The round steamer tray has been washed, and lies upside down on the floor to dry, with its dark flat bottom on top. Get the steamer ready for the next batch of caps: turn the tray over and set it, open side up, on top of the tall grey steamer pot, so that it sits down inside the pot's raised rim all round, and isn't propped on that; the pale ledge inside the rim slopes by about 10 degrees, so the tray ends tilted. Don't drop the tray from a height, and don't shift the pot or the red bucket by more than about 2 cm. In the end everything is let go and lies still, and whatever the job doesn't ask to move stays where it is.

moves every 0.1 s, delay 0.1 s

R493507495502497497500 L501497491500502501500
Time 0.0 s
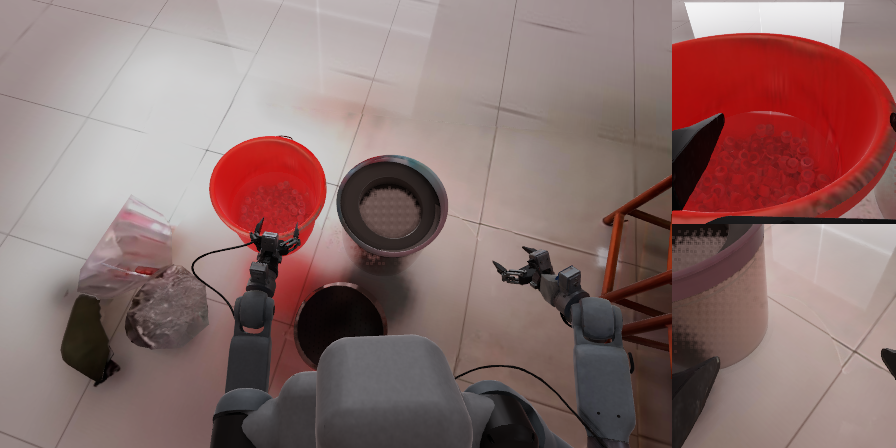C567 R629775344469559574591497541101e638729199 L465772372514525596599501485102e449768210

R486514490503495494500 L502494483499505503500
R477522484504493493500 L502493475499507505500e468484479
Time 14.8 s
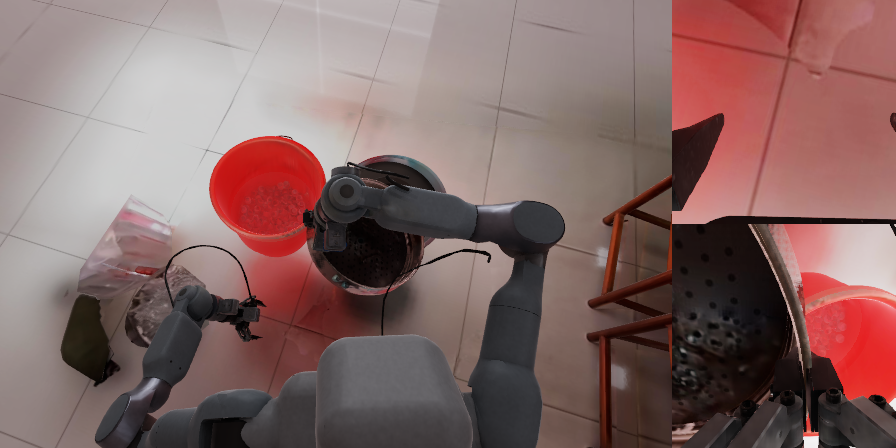C567 R491745352473594521404473497003e598679319 L446844305553585496493500400102e397739229

R517511527501501495498e499484499
R516512525501501495498e497481499
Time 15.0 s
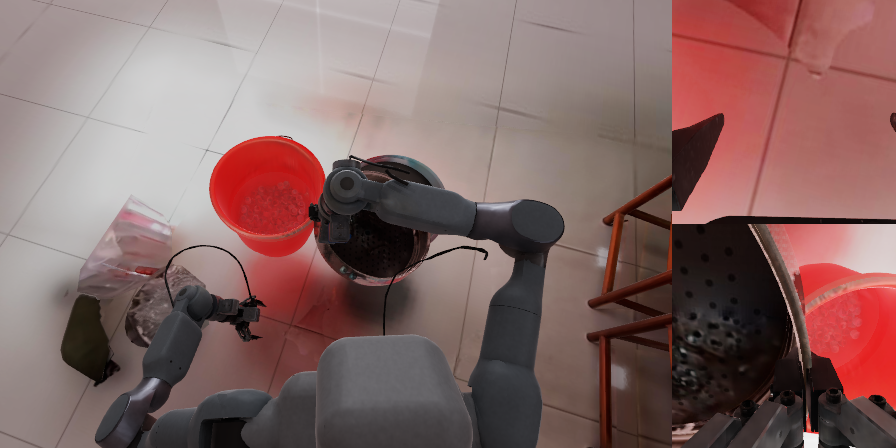C567 R494748357477595521403477496003e598678319 L446844305553585496493500400102e397739229

R520513532502500493498
R525517538502500492498
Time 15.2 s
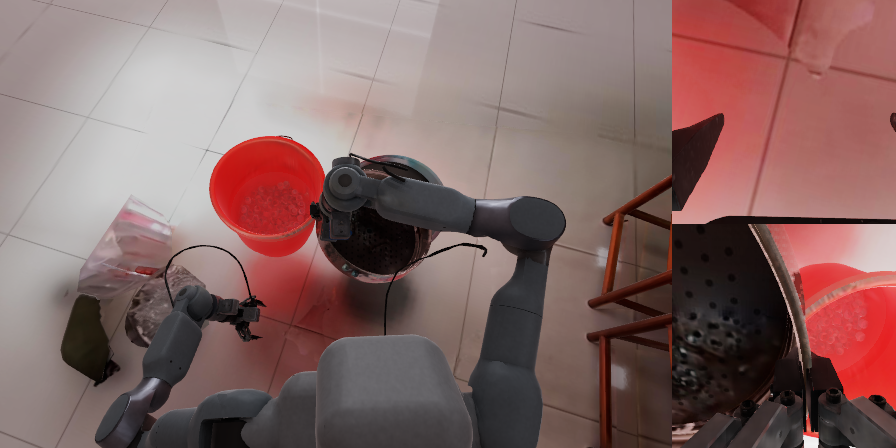C567 R496751360479596521402480495003e597675319 L446844305553585496493500400102e397739229

R518511527502501495498
R517512525502501495498e496492500
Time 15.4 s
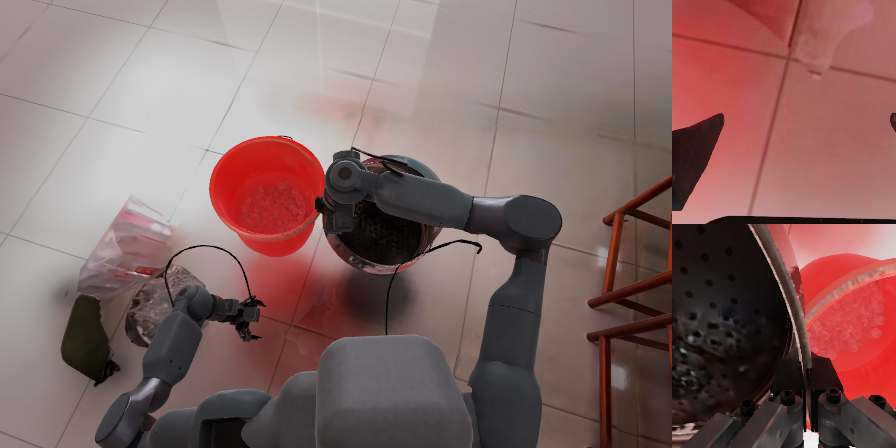C567 R499754366483596521402484494003e596675320 L446844305553585496493500400102e397739229

R519516529501499494498e493492501
R525516536502499493498
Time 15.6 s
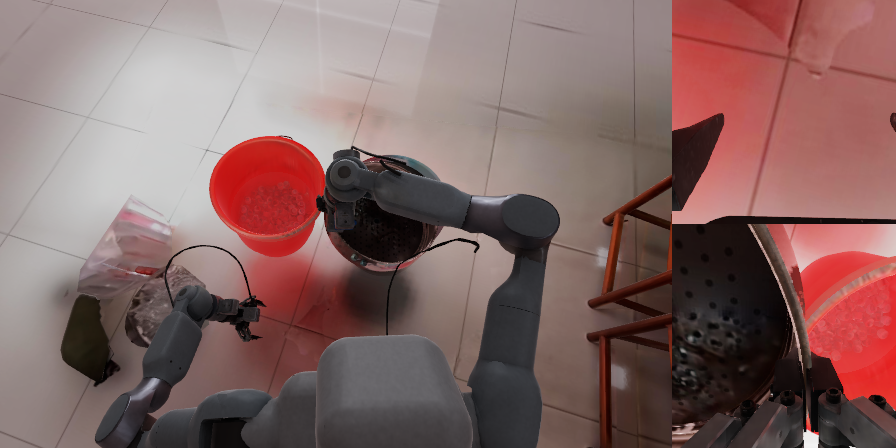C567 R501757368484597521401486492003e595675320 L446844305553585496493500400102e397739229

R520509530502501495498
R516509523502501496498
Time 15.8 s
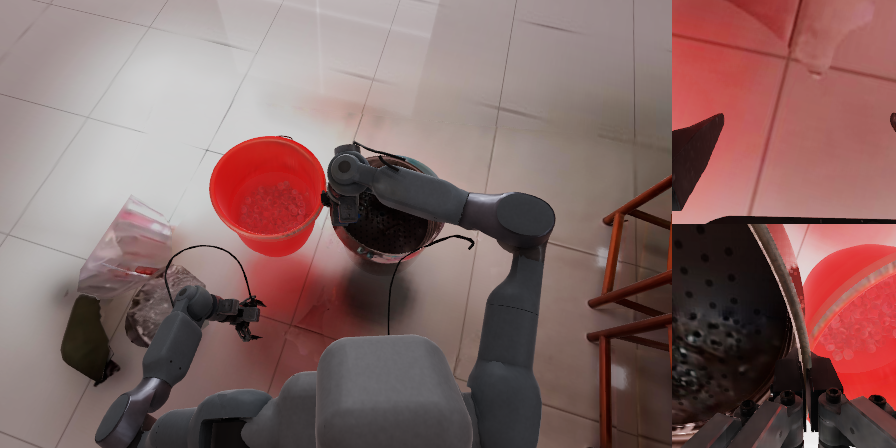C567 R504760374488597521401489490003e594674320 L446844305553585496493500400102e397739229

R514510520502500496498
R516509521501501496498e494497501
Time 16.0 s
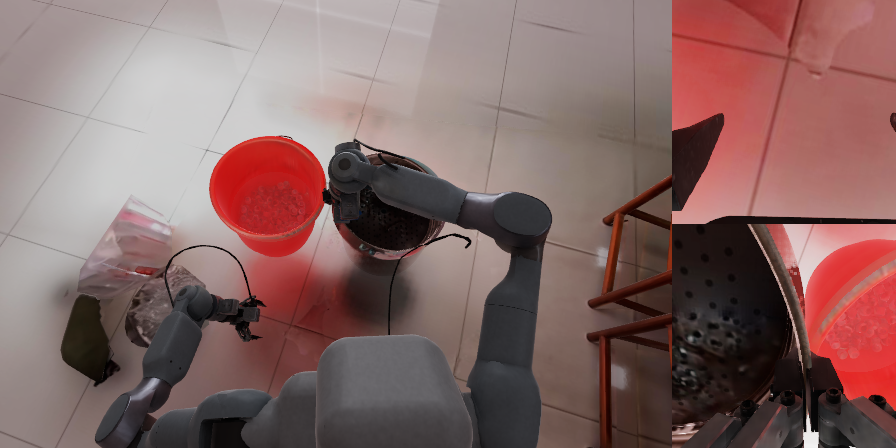C567 R506762376489597522401491489003e593675320 L446844305553585496493500400102e397739229

R514507519501501496498e494495501
R513503518502501496498
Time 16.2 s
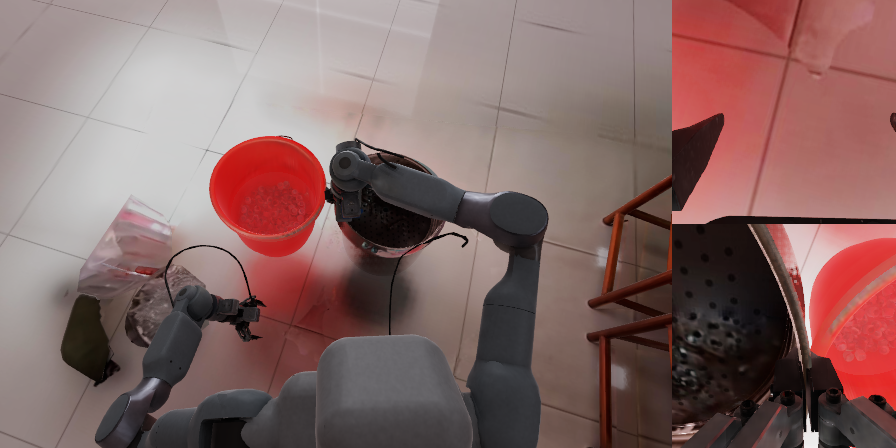C567 R507765378490597521401492489003e592675321 L446844305553585496493500400102e397739229

R513501517503501497498
R512501515502501497498
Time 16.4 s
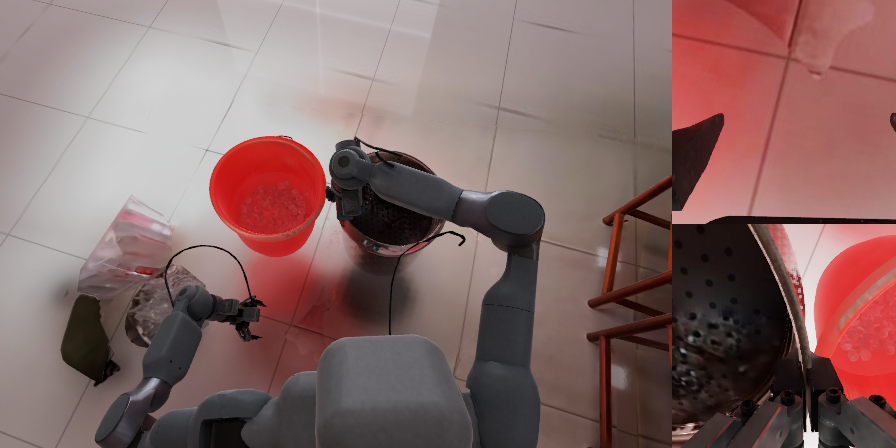C567 R508766380491597521401494488003e591675321 L446844305553585496493500400102e397739229

R512502513501501497498
R512502514501501497498
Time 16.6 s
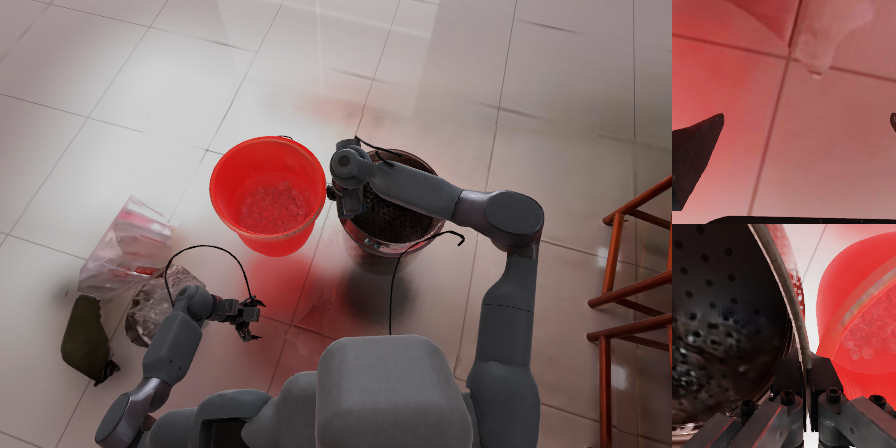C567 R509766381492597522401495488003e591675321 L446844305553585496493500400102e397739229

R512502514502501497498
R510501512502502498498
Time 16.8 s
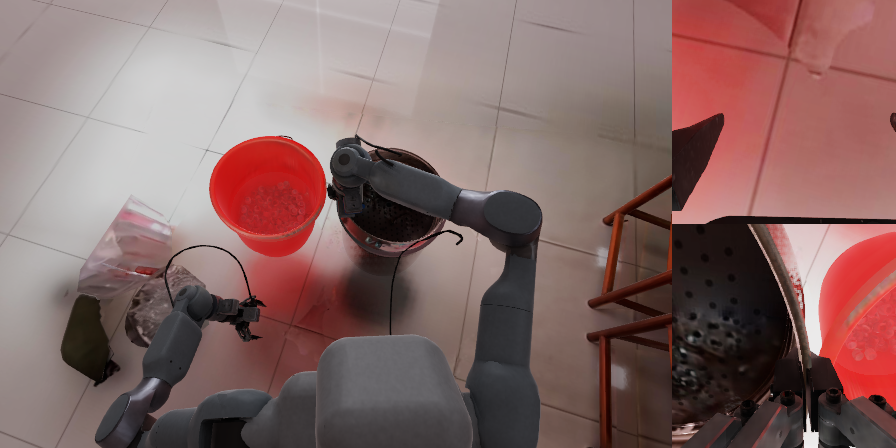C567 R510767383493597521401495487003e590675321 L446844305553585496493500400102e397739229

R509500509
R508498508
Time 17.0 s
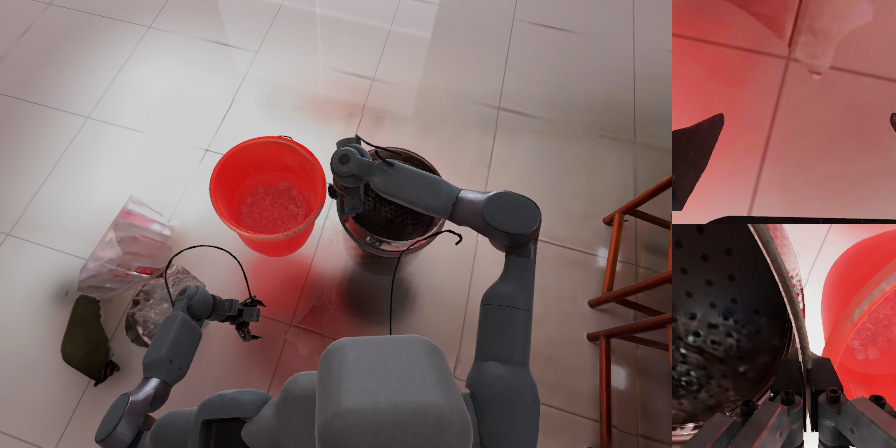C567 R510767383493597522401496487003e590676321 L446844305553585496493500400102e397739229

R508498508
R508498508
R509498508
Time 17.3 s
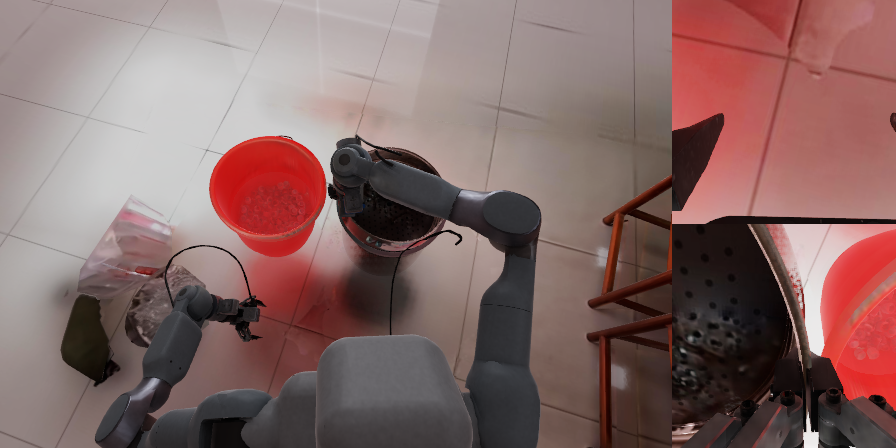C567 R510767383493597522401496487003e590676321 L446844305553585496493500400102e397739229

R507498506
R504499504
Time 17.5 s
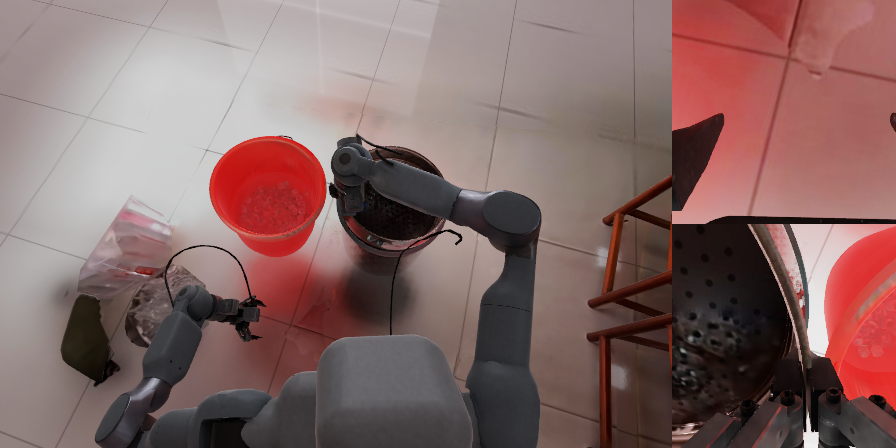C567 R511767384494597522401496488003e590676321 L446844305553585496493500400102e397739229

R502499503
R501499501
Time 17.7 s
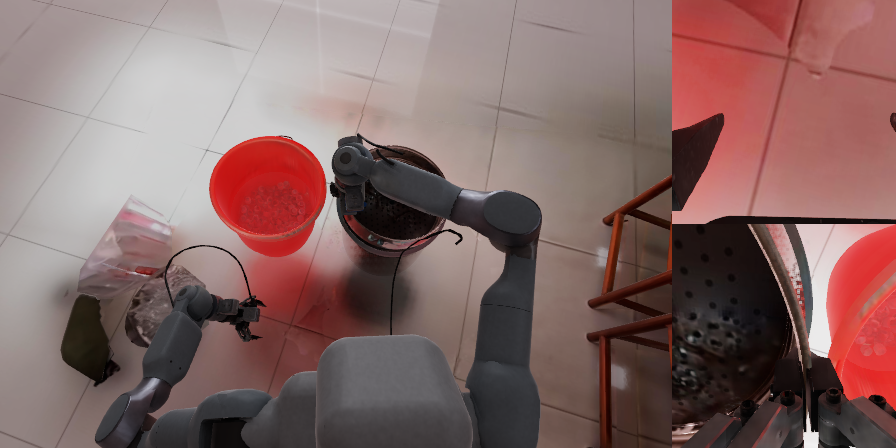C567 R512767385494597523401497489003e590676321 L446844305553585496493500400102e397739229

hold
hold
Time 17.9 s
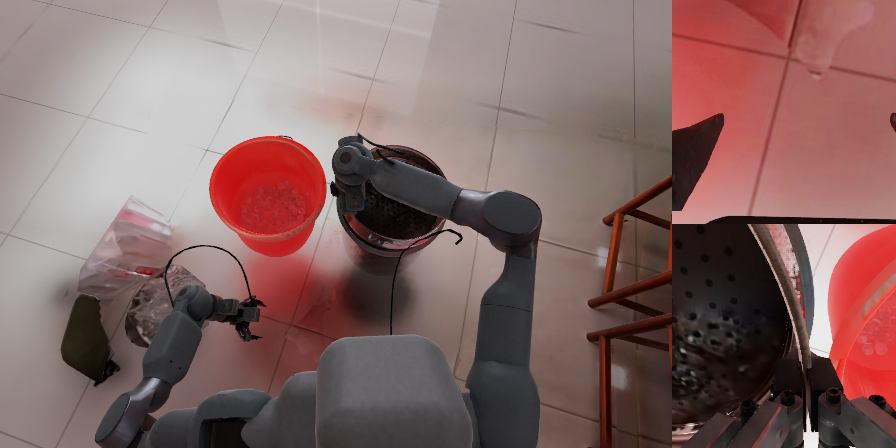C567 R512767385494597523401497489003e590676321 L446844305553585496493500400102e397739229

hold
R502505499503495499498
R503511498505490499498
R503517495504493501498
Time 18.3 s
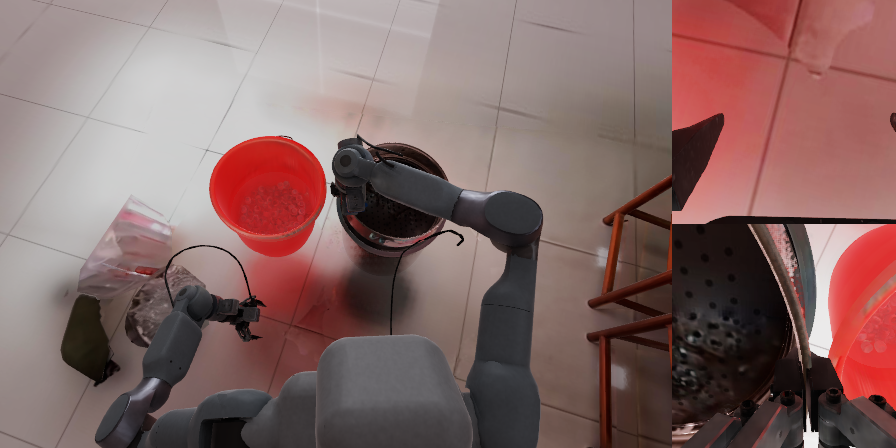C567 R512768386494596526401498484003e592676321 L446844305553585496493500400102e397739229

R502520493502498502498
R501517494501499502498
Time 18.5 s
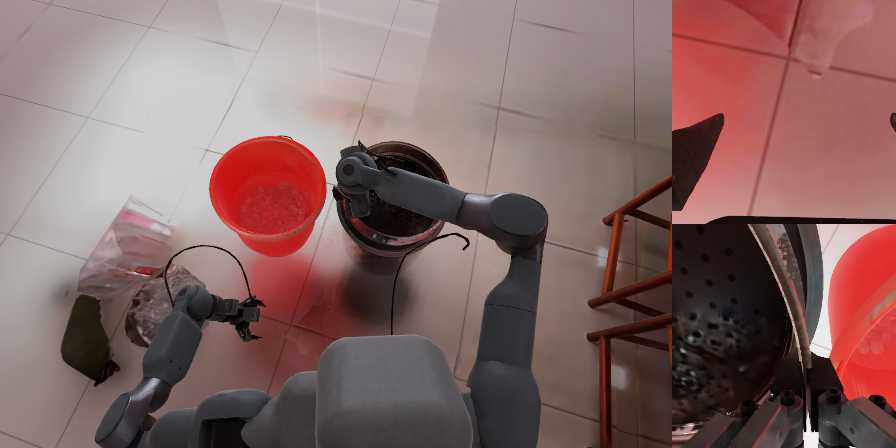C567 R513771385493595529402498481003e594677320 L446844305553585496493500400102e397739229

R500513496
R500511497
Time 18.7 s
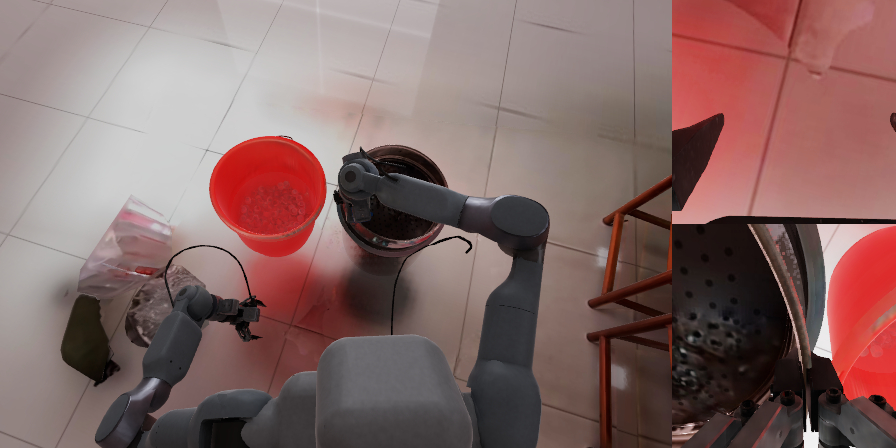C567 R513774385491595530402497480003e595679320 L446844305553585496493500400102e397739229

R500511498500500501498
R500510498
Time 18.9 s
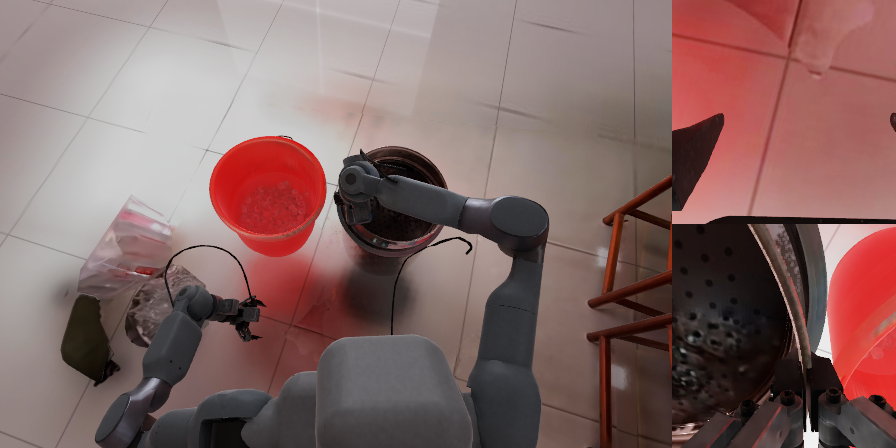C567 R513775384491595530402497480003e596680320 L446844305553585496493500400102e397739229

R500510498
R500509498500500501498
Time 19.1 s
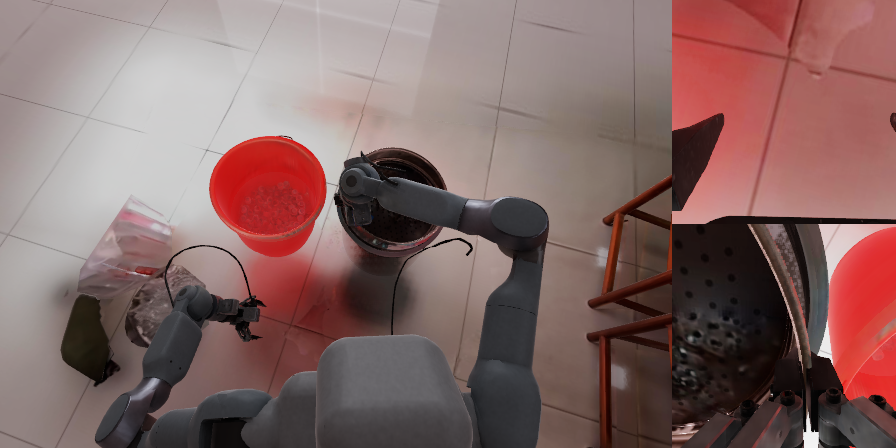C567 R513777384491595530402497480003e596680320 L446844305553585496493500400102e397739229

R500508498
R500505498
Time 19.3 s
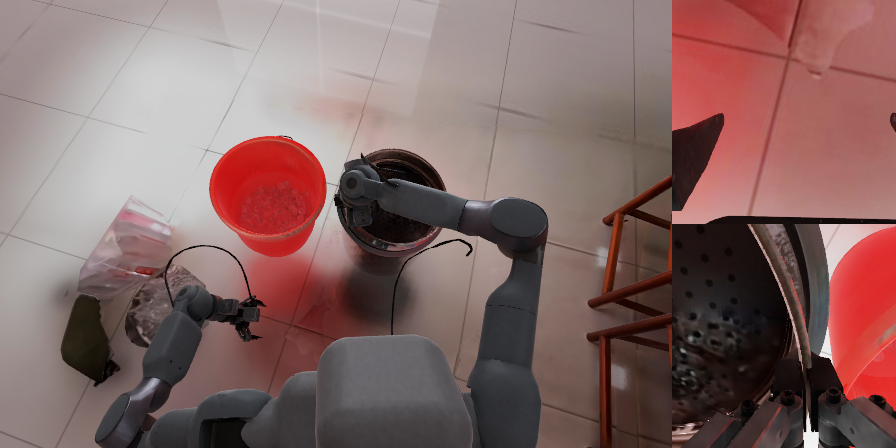C567 R513778384490595531402496480003e596681320 L446844305553585496493500400102e397739229

R500504498
R500504498
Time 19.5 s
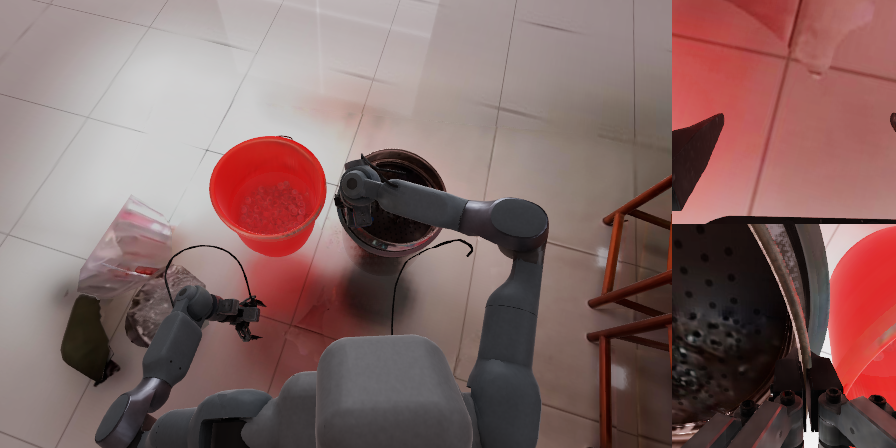C567 R513778384490595531402496480003e596681320 L446844305553585496493500400102e397739229

R500504498
R500504498
R500504498
R500504498
R500504498
R500504498500500500514
R501504498500500500511
R501499496499500501520
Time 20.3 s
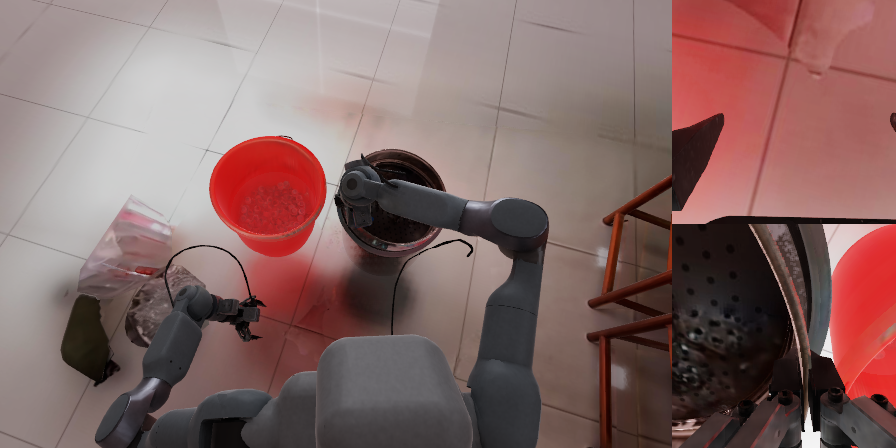C567 R513778385490594532402497480008e597681320 L446844305553585496493500400102e397739229

R502494495499500501514
R500480495499500500518
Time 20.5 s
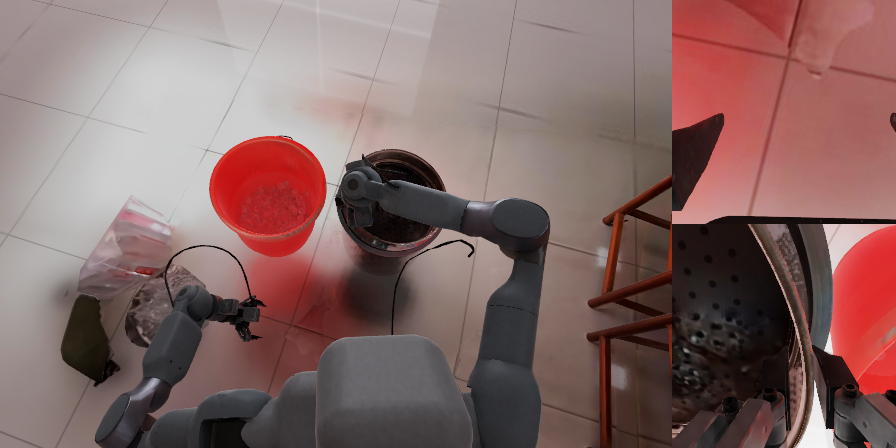C567 R514778384490594531402496480019e597681320 L446844305553585496493500400102e397739229

R498469494500500500512
R498459494501500501513
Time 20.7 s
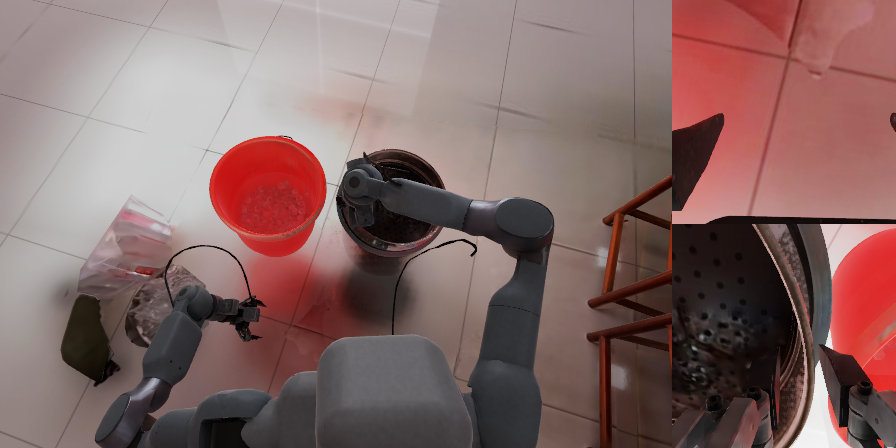C567 R514774383490595530402496480029e598679319 L446844305553585496493500400102e397739229

R500456492500500501508
R500459493500499500505
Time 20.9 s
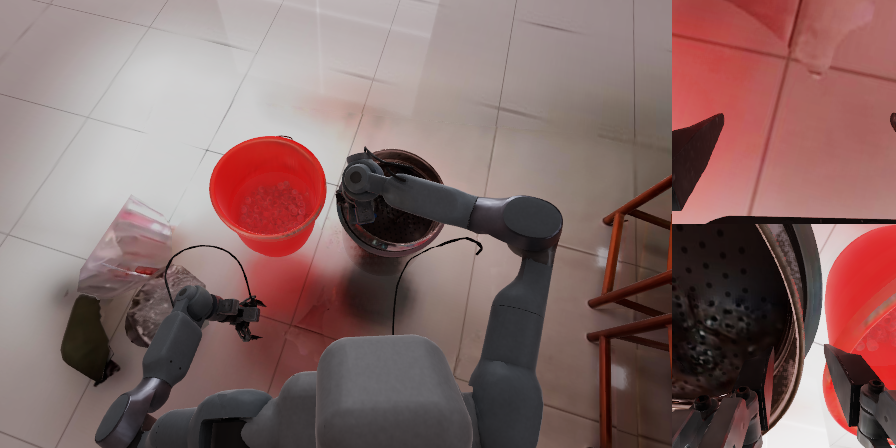C567 R515766382490595531402496481036e599675318 L446844305553585496493500400102e397739229

R500464495
R500481496
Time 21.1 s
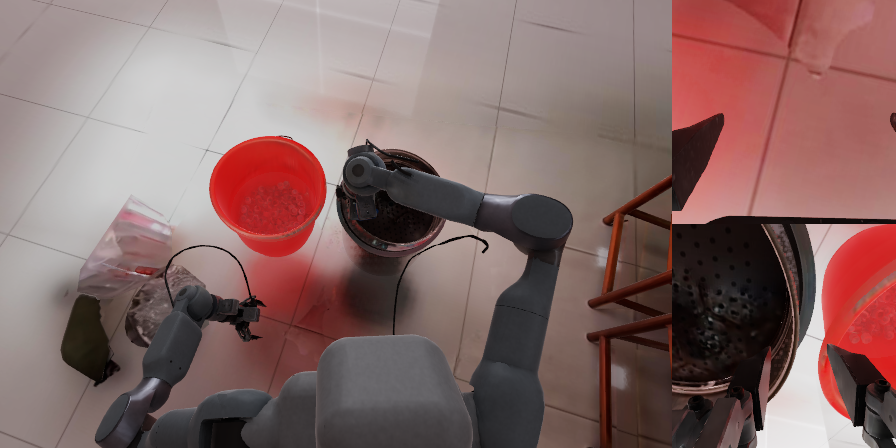C567 R515758381490595531402496480039e601671317 L446844305553585496493500400102e397739229

R499493499
R499501498
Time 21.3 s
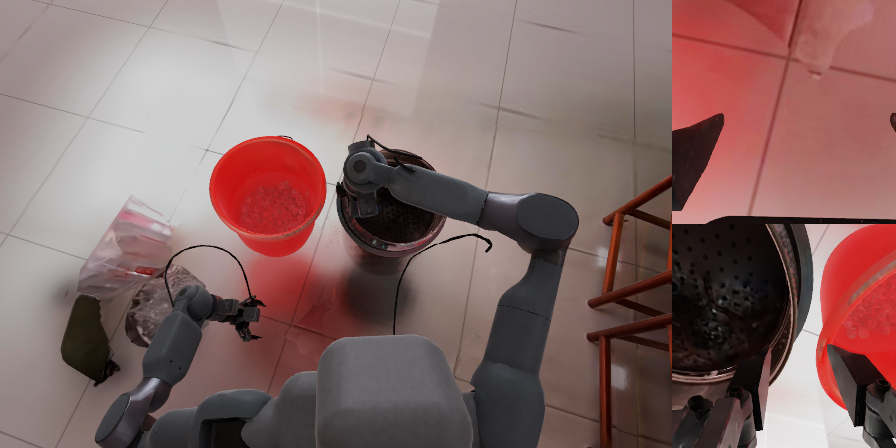C567 R515754380490595531402496480039e601669317 L446844305553585496493500400102e397739229

hold
hold
